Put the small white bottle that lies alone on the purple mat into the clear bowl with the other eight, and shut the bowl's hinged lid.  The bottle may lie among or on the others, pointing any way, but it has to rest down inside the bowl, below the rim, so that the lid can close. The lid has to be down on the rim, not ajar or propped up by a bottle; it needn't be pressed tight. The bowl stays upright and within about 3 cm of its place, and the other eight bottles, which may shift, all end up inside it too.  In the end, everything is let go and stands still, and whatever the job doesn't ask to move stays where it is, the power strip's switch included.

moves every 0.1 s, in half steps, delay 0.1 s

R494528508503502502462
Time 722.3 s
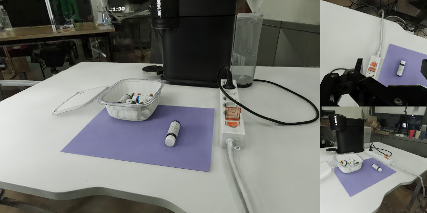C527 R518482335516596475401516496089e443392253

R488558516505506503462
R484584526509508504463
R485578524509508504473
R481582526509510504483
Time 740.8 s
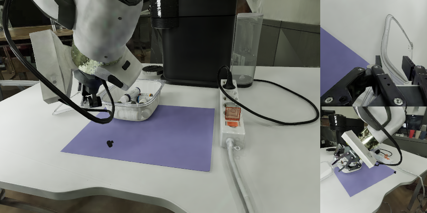C527 R446556379454569556473429565038e465410294

R476490517522508511500
R477492518519508511500
R479494519519508511500
R479494519519506511500
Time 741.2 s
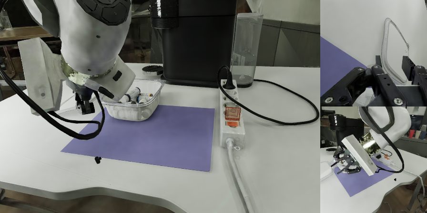C527 R443557377456564562476424561038e466410294

R482496519520508510500
R487494522516506509500
R493494524513504509500
R496490529511502508500
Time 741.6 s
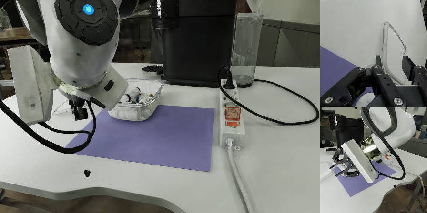C527 R441557376456561567478421558038e467410294

R500490532510502507500
R498490530509502509500
R498490530509502509500
R500494527507502507500
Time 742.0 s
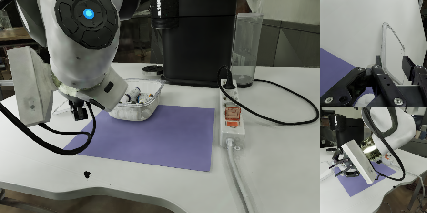C527 R441557376456559568479420556038e467410294

R502498521504502505500
R501500516
R499502509
R498500503
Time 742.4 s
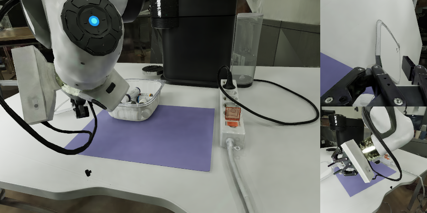C527 R441556379455556570482418554038e468411295

hold
hold
hold
hold
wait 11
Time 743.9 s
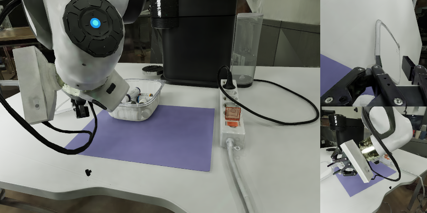C527 R441556380455556570482418554038e469412295

hold
R493514510498500499540
R486530520498500499540
R480542532498500499540
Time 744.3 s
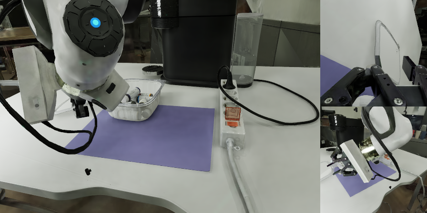C527 R440556380454556570482418554044e469412295

R479556544498502499540
R479558554498504499531
R480558559500506497522
R483550559501506496514
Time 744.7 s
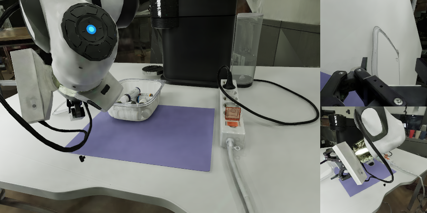C527 R435558384452555569482417554080e468415299

R487544557499504494505
R491540550499504494500
R496536544499504494500
R500534534499506494500
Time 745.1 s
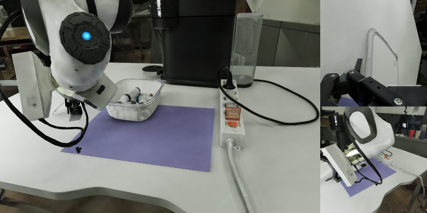C527 R431560391452554569482417553089e468418304

R504534525498506496500
R509522521491514506500
R514508522484522516500
R515496523477530525500
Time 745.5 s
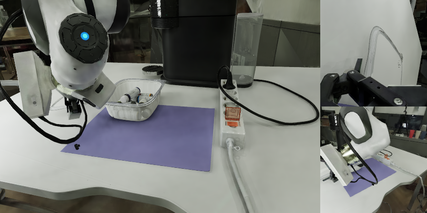C527 R430561393452555569485418555089e467420305

R515484523475534531500
R522478521476536534500
R527476517474536536500
R535476513474536536500
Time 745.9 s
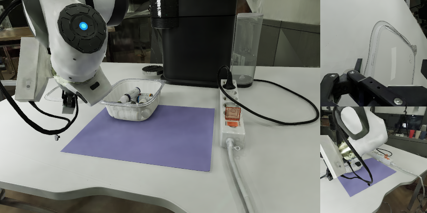C527 R430558396453555569506424565089e468419304

R537476510473534537500
R539478508473534537500
R541478505473534537500
R543480501473534537500
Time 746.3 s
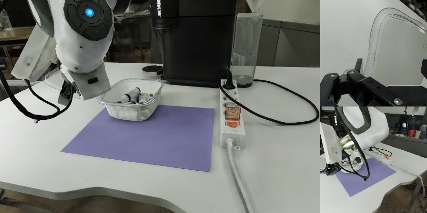C527 R434554397454555570531436571089e471417301

R544480500473532537500
R548480495473532537500
R550480492475534539500
R552478486475534539500
